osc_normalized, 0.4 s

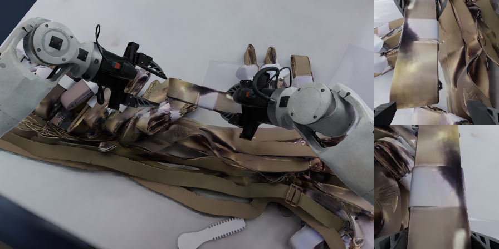R 493 -83 178, 29 62 -73, 96 -15 25, 41. L 497 84 197, 4 -76 -65, -95 17 -26, 58. Camera 154 -36 924, 35 5 -94, 14 -99 0

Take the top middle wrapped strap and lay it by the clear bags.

[0.124, -0.334, -0.071, 0.053, 0.052, -0.296, 1.00, -0.022, 0.107, 0.178, 0.000, 0.000, 0.000, -0.46]
